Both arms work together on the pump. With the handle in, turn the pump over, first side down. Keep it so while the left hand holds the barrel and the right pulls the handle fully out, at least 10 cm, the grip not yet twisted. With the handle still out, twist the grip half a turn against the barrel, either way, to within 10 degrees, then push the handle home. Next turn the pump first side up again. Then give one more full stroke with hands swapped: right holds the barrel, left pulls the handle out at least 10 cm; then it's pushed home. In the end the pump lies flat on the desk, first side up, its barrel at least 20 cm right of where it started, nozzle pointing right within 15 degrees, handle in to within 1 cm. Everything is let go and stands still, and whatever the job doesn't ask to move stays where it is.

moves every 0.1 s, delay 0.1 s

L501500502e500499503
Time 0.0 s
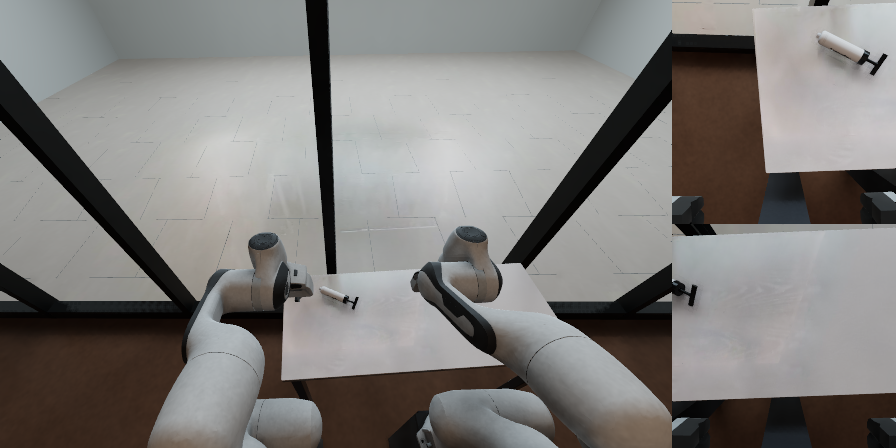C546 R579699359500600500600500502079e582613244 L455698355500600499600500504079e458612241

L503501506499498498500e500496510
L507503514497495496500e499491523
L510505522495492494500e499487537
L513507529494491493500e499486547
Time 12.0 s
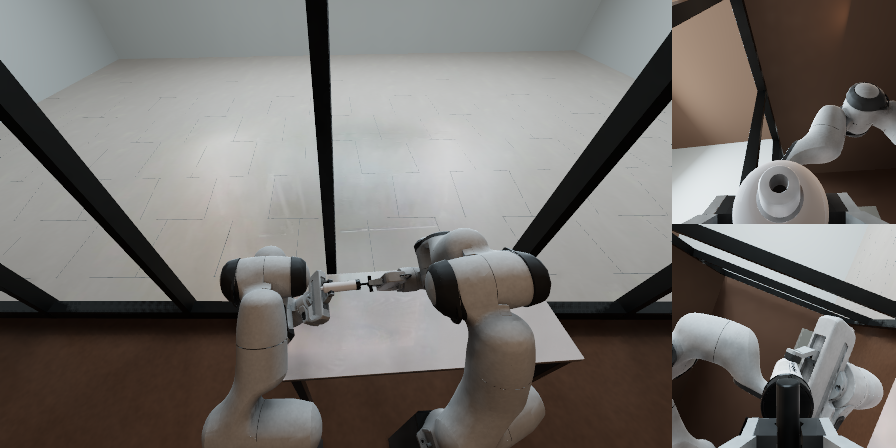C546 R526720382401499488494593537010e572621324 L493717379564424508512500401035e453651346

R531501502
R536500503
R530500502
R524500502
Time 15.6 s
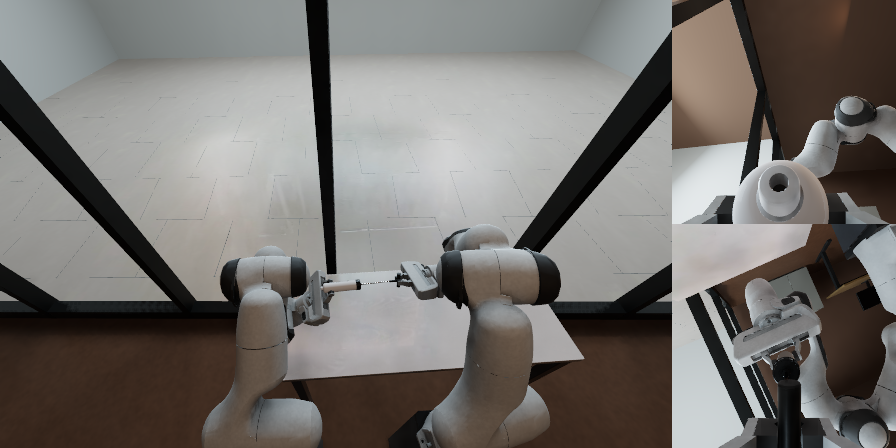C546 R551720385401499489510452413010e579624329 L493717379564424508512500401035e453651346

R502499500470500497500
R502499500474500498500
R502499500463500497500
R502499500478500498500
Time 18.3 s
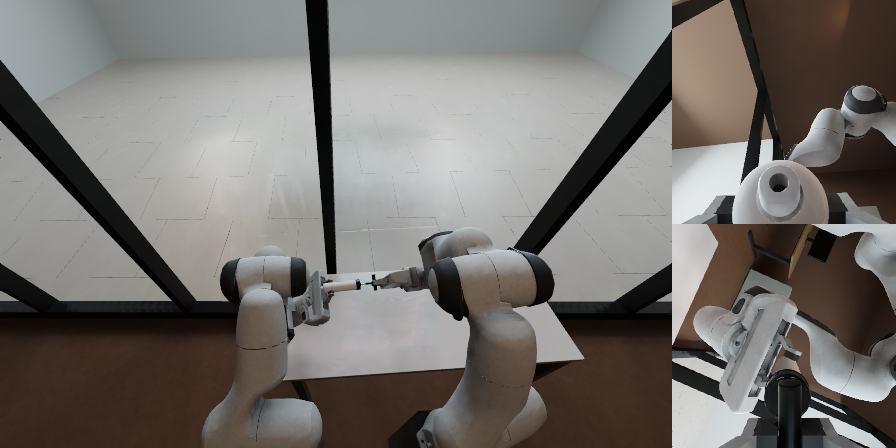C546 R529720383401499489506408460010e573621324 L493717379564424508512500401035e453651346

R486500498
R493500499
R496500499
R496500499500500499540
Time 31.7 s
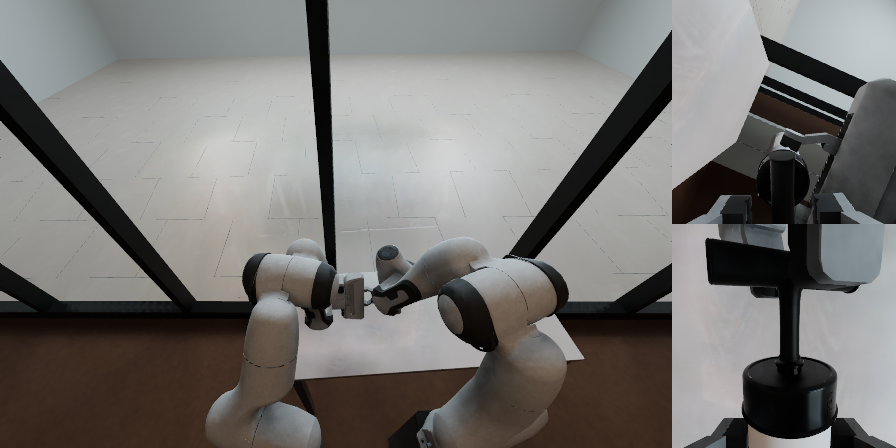C546 R552749385518598500496501600034e571614311 L535747385600499505497409542026e472637336

L501500500500500500487
L500499500500500500487
L500500500500500500493
L500500500500500500495
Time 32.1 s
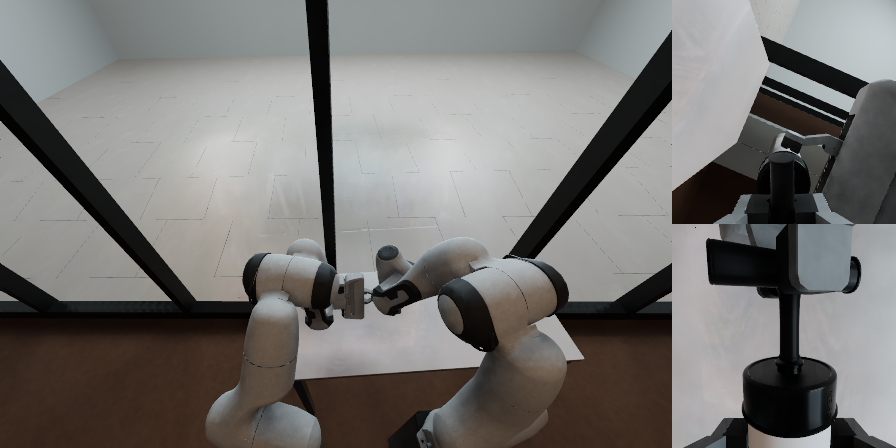C546 R552749385518598500496501600034e571614311 L535747385600499505497409542011e472637336

L500500500500500500495
L491500500500500500504
L482500499
L469500499
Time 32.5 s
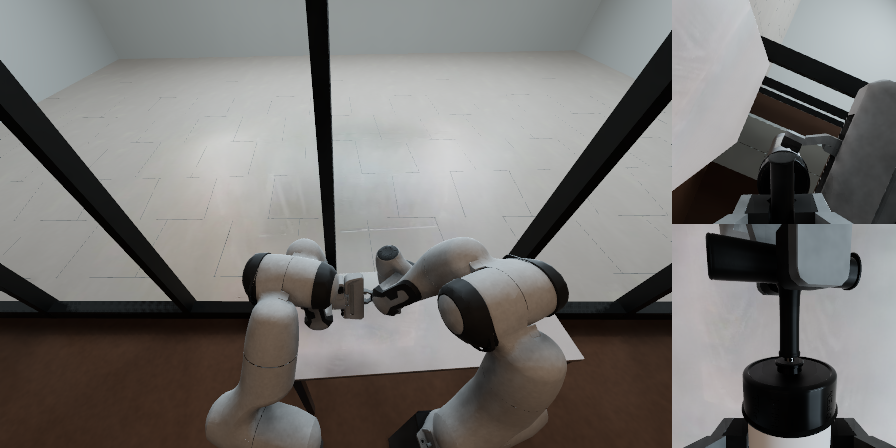C546 R552749385518598500496501600034e571614311 L533747385600499505497409542011e470637336

L463500499
L469500499
L475500499
L480499499
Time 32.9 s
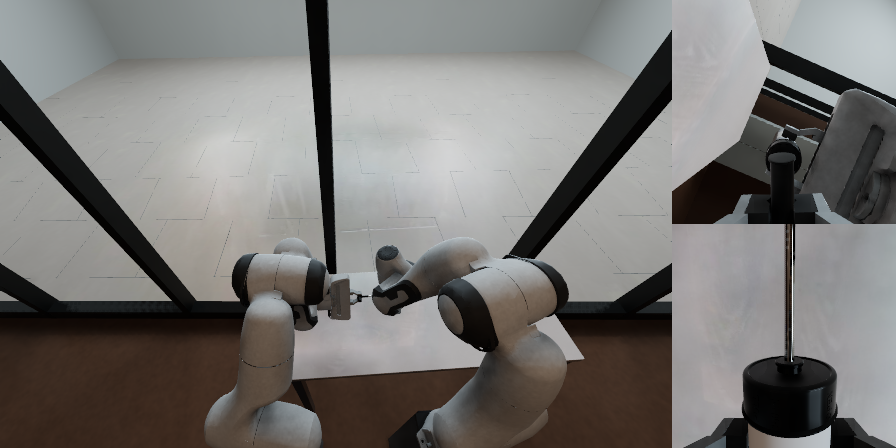C546 R552749385518598500496501600034e571614311 L521747384600499505497409542011e466637337

L481499499
L483499499
L491499499
L493499499
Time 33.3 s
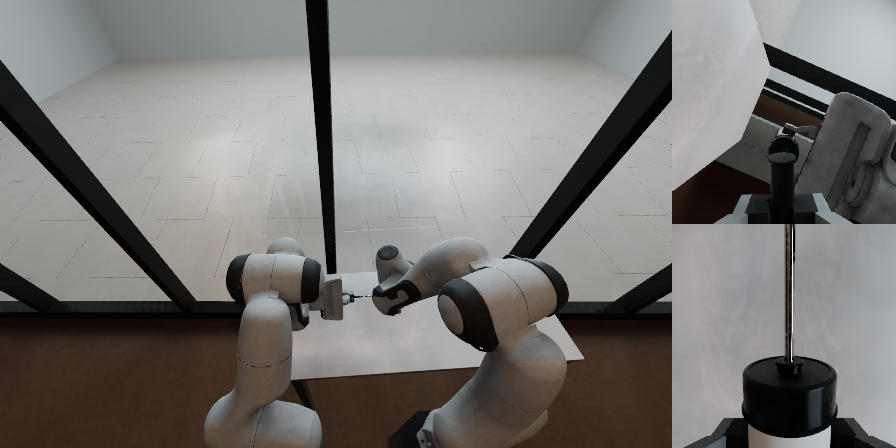C546 R552749385518598500496501600034e571614311 L514747384600499505497409542011e463637337

L492499499
L490499499
L490499499
L492499499
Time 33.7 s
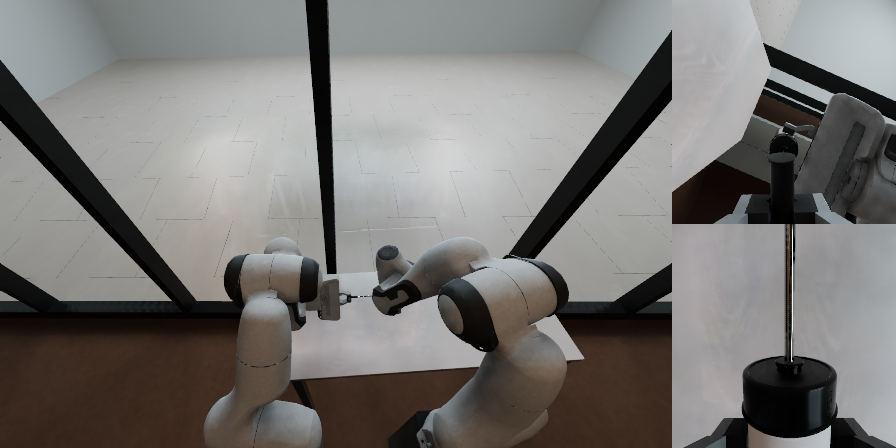C546 R552749385518598500496501600034e571614311 L511747384600499505497409542011e462637337

L493499499
L494499499
L496499499
L498499499
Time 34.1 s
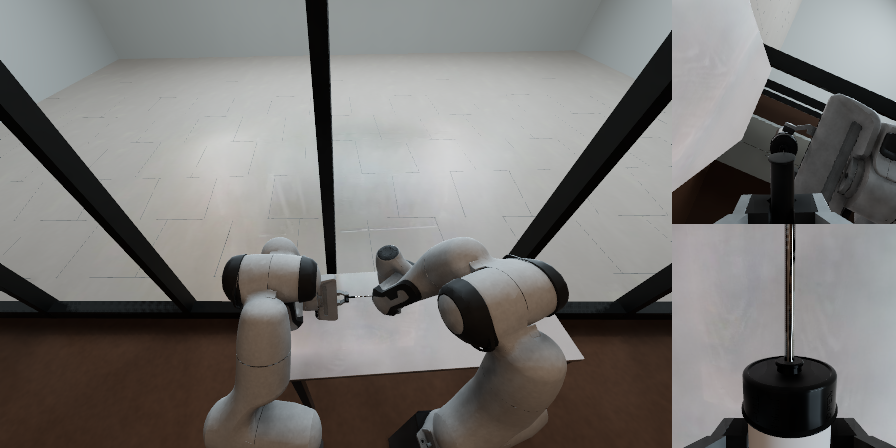C546 R552749385518598500496501600034e571614311 L509747384600499505497409542011e461637337

L498499499
L498499499
L498499499
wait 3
L509500500
L519500500
L533500500
R497500501 L541500500
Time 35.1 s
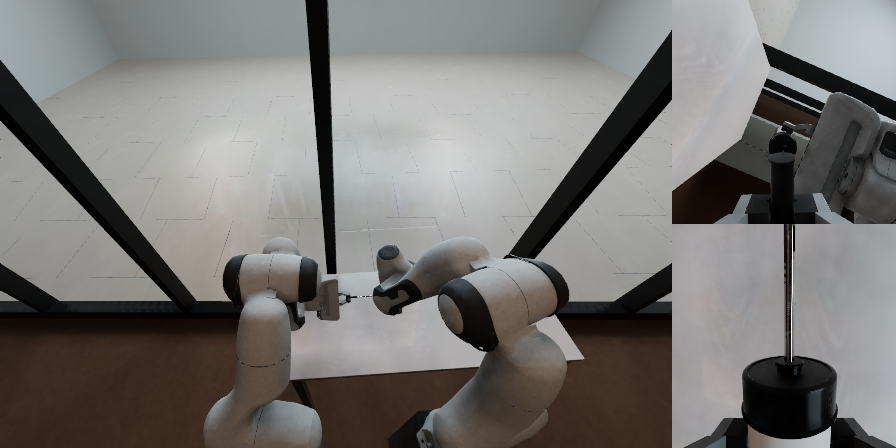C546 R553749385518598499496501600034e571614311 L512747384600499505497409542011e462637337

R496500501 L535500500
R498500501 L532500501
L534500501
L527501500
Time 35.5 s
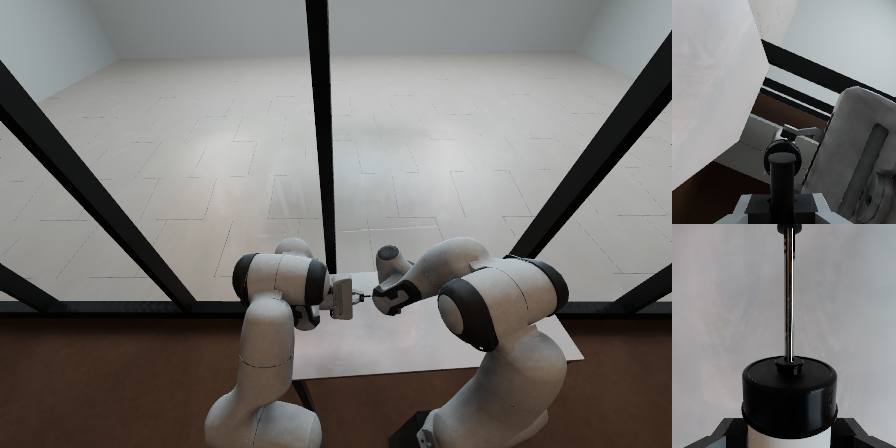C546 R552749385518598500496501600034e571614311 L525747385600499505497409541011e467637336

L522501500
L517501500
L518500500
L516501499
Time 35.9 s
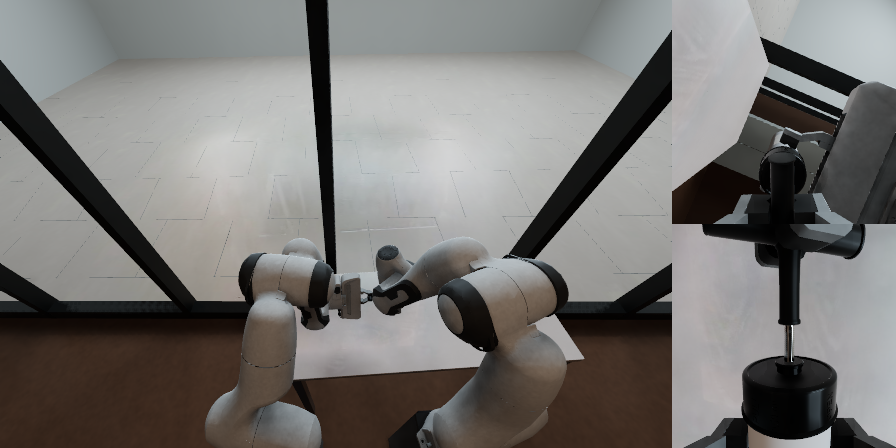C546 R552749385518598500496501600034e571614311 L533747385600499505497409541011e470637336

L509501499
L506501499
L506500499499500500540
L506500499499500500540
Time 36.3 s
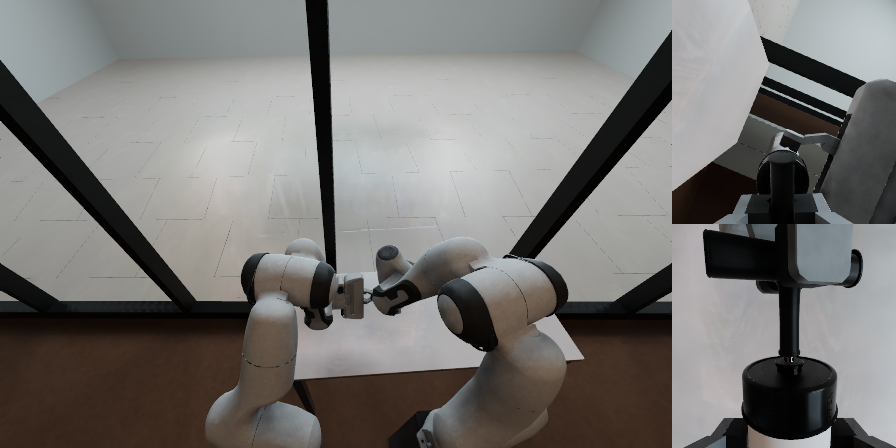C546 R552750385518598500496501600034e571614311 L535746385600499505497409542021e471637336

L505501500500500501534
L503502501500500501512
L503501501
L503501501
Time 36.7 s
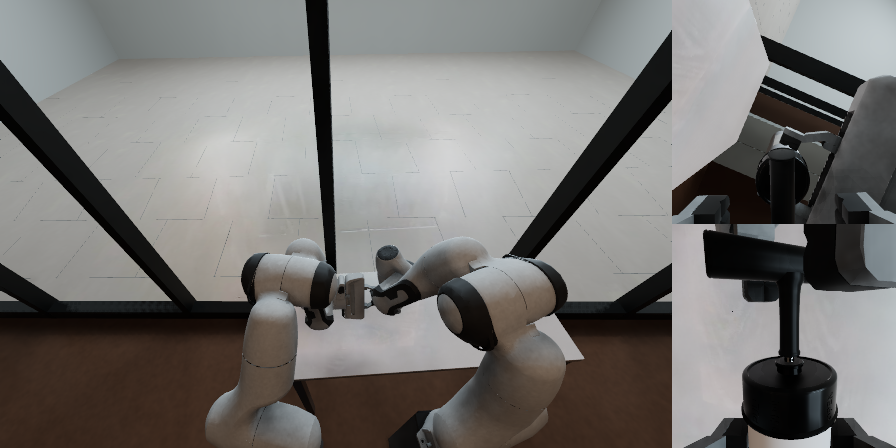C546 R552750386518598500496501600034e571614312 L536746385600499504497409542053e471637336

L502501501
R507501501 L489500500
R514504503 L477500499
R518515510500501501500 L468496498
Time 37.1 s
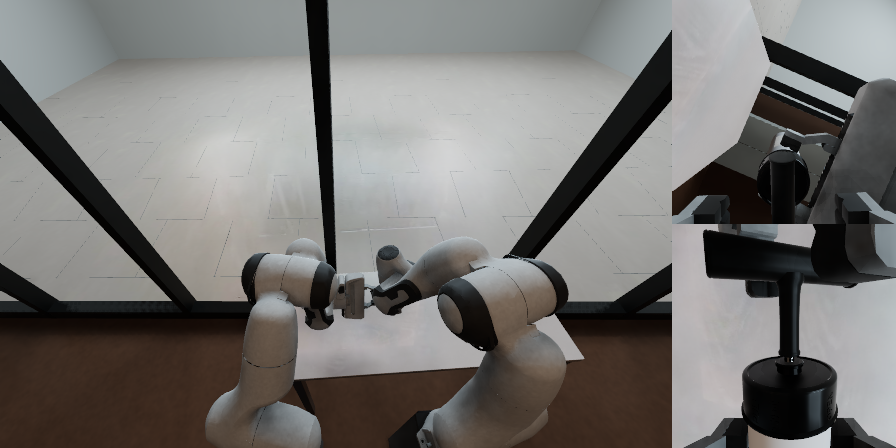C546 R554750386518598500496501600034e571615314 L532747385600500505498409542053e470637336

R516526516 L469492496
R513532519 L472491496
R510532518 L476490495
R507531514 L479488495
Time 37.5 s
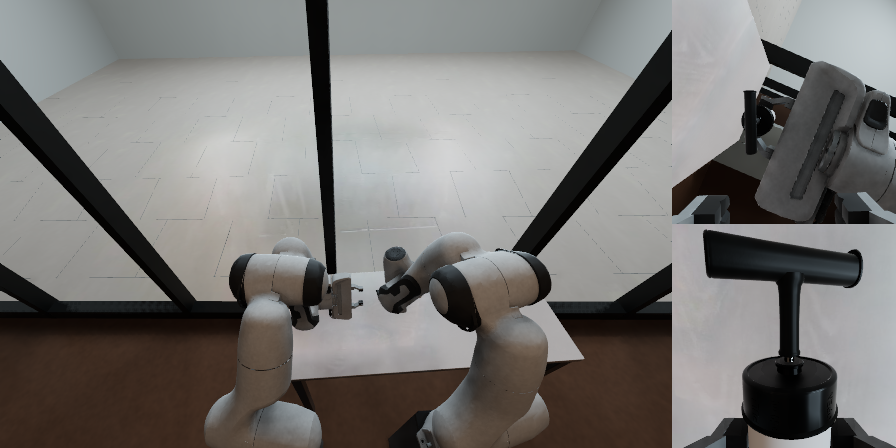C546 R560762392517599499497501600034e570621324 L520744384600499505497409542053e465634334

R505533513 L482487495
R502520509 L489492497
R502520507 L493495498
R501524505501501501500 L496497497
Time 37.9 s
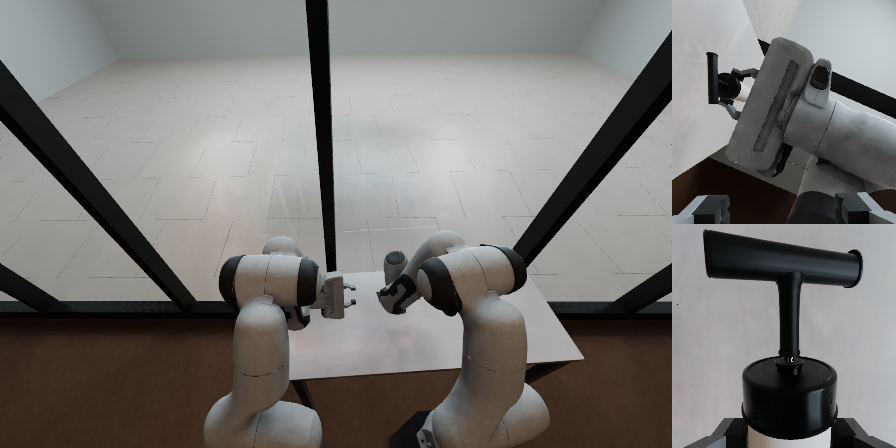C546 R561771396517599499496501600034e569629332 L515741383600499505498409542053e462631332

R502533506 L496496497
R502526506 L495495498
R501515505 L497497498
R500512503 L498498499
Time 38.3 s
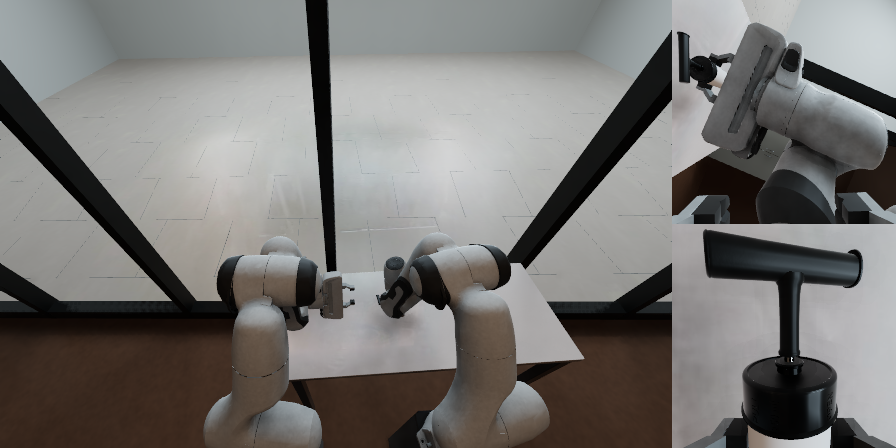C546 R562782397516599500497501600034e568636339 L514739382600499504498409542053e462630331

R500515502 L499499499
R500513502
R500508502
R500507501
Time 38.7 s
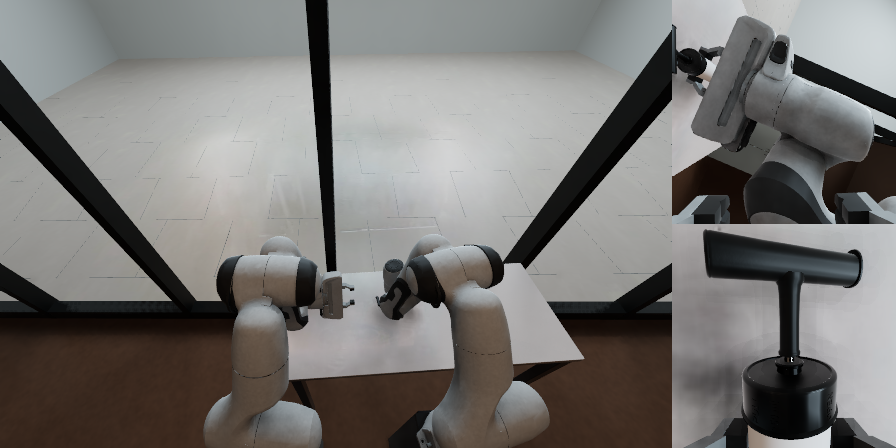C546 R562786398516599500497501600034e567640342 L514739382600499504498409542053e462630331

R500508501
R500509502
R500508502
R501505501
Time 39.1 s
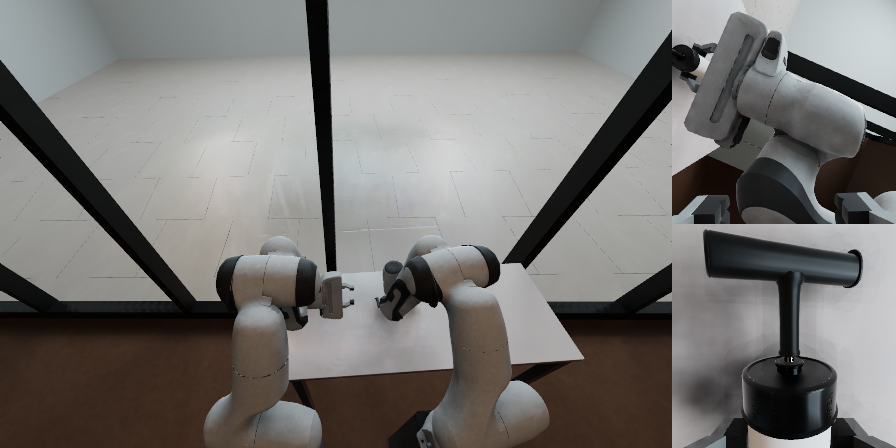C546 R562789398516599500497501600034e566642343 L514739382600499504497409542053e462630331

R501503500
R500503500
R500503500
R500503500
R500503500
R500503500
R500503500
R500503500
R500503500
R500503500
R500503500
R500503500
R500503500
R500503500500500500532
R500503500500500500532
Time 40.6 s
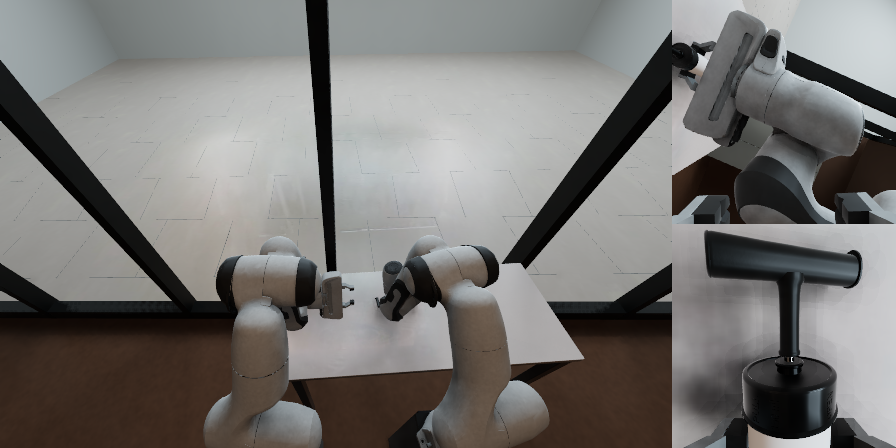C546 R562790398516599500497501600043e566642343 L514739382600499504497409542053e462630331

R500502500500501500522
hold
hold
hold
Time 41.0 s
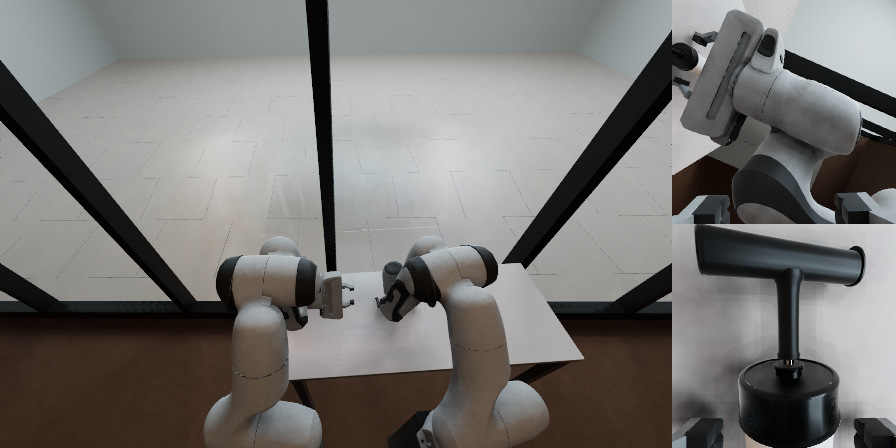C546 R562790398516599500498500600065e566643344 L514739382600499504497409542053e462630331

hold
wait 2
R500492500
R500485500
R500466500
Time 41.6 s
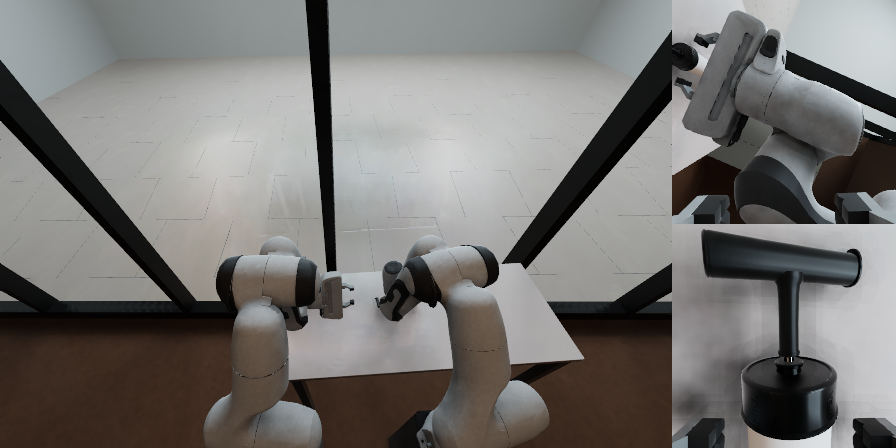C546 R562789398516599500498500600065e566641342 L514739382600499504497409542053e462630331

R500453499
R501446499
R501448498
R500465498
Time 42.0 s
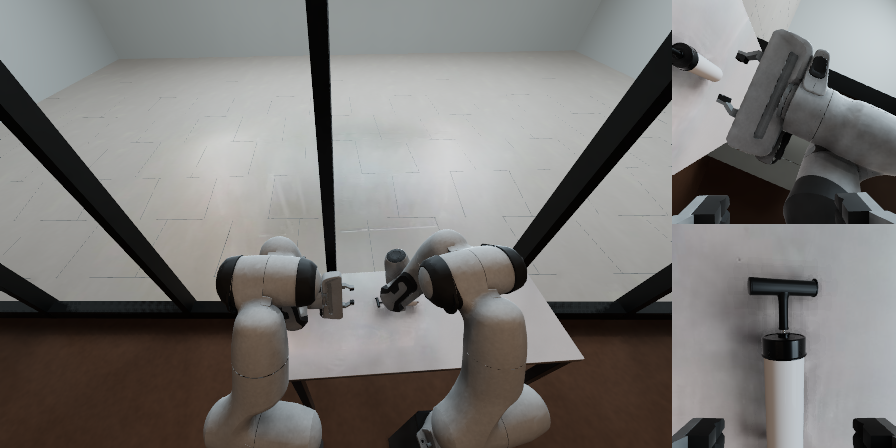C546 R562769399516599500498500600065e571628332 L514739382600499504497409542053e462630331

R499476499
R499492499
hold
hold
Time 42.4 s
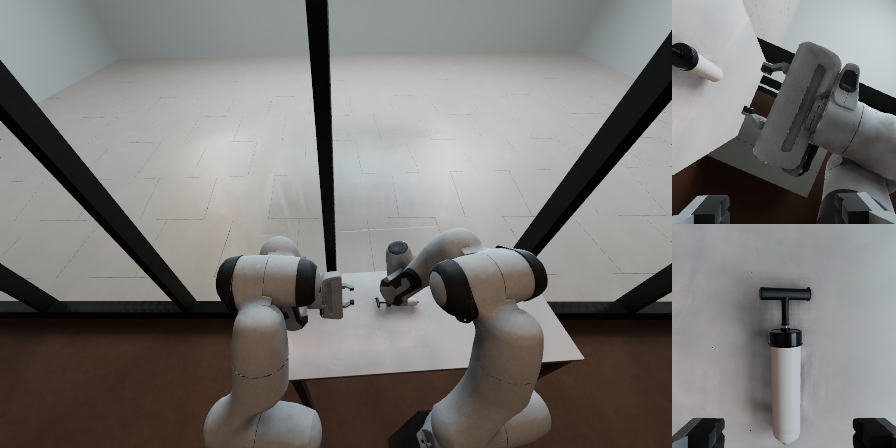C546 R562760398516599500498501600065e573622325 L514739382600499504497409542053e462630331

hold
hold
hold
hold
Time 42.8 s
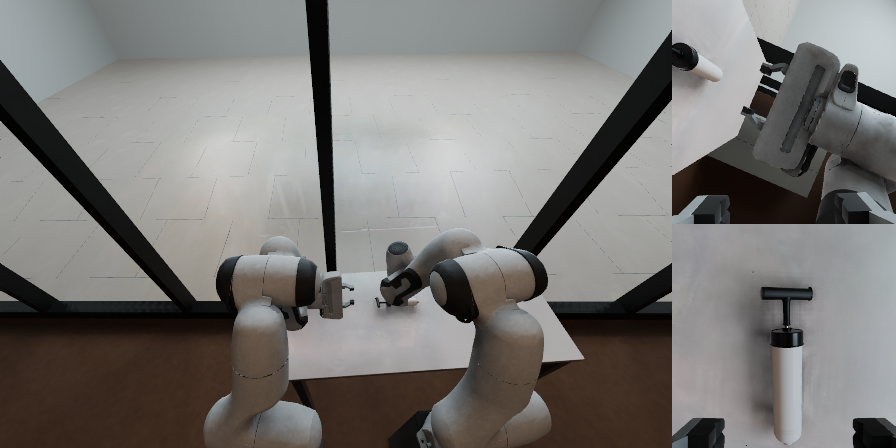C546 R562760398516599500498500600065e573622325 L514739382600499504497409542053e462630331

hold
hold
hold
hold
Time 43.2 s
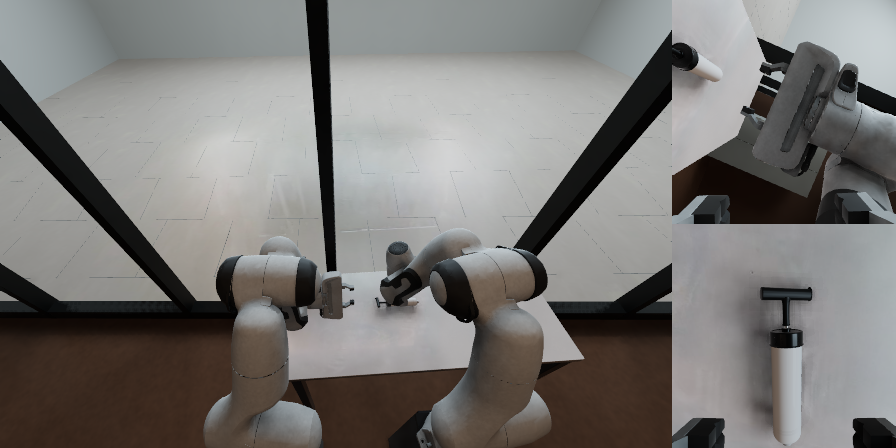C546 R562760398516599500498500600065e573622325 L514739382600499504497409542053e462630331

hold
hold
hold
hold
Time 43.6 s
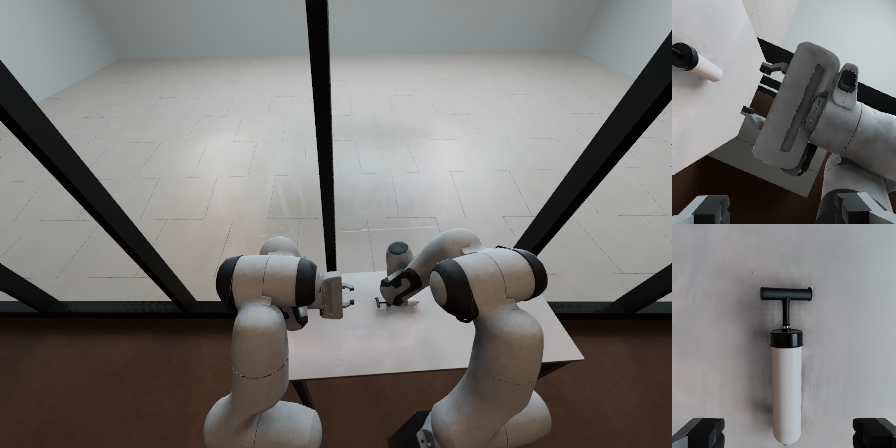C546 R562760398516599500498500600065e573622326 L514739382600499504497409542053e462630331

hold
hold
hold
hold
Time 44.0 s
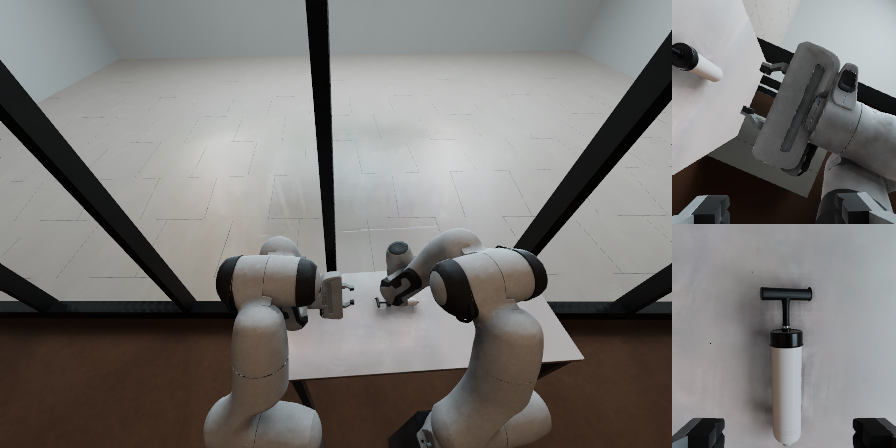C546 R562760398516599500498500600065e573622326 L514739382600499504497409542053e462630331

done
